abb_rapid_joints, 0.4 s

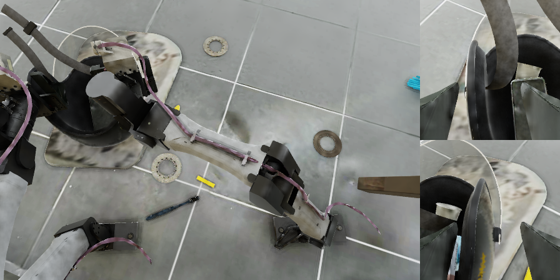R joints 60 136 124 -7 43 16, 414 196 224, 94 26 -24, 26 -96 -5, 74. L joints 17 65 44 5 9 1, 371 397 234, 95 13 -28, 14 -99 2, 74. Camera 66 3 728, 30 -3 -95, -3 -100 2
T_ROB_R: MoveAbsJ [60.2,135.5,123.6,-6.6,43.0,16.0], vmax, fine, tool0;
T_ROB_R: g_MoveTo 74.5;
T_ROB_L: MoveAbsJ [17.3,65.2,43.6,5.2,9.4,1.2], vmax, fine, tool0;
T_ROB_L: g_MoveTo 74.2;

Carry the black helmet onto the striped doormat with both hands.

T_ROB_R: MoveAbsJ [62.4,129.0,118.0,-7.8,45.1,17.4], vmax, fine, tool0;
T_ROB_R: g_MoveTo 74.8;
T_ROB_L: MoveAbsJ [18.7,57.1,44.9,-4.0,10.6,1.9], vmax, fine, tool0;
T_ROB_L: g_MoveTo 75.1;
